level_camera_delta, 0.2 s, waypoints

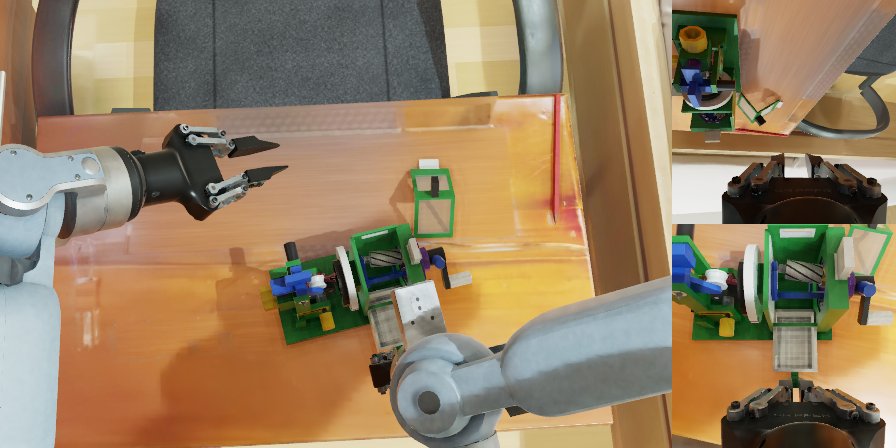R 74 1074 189, -7 96 26, 97 0 24, 8. L -63 907 366, 74 57 37, -38 -10 92, 24. Camera 1099, 0 95 31, 100 0 0

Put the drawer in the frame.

R499500505500500500492 L500500500500500500501
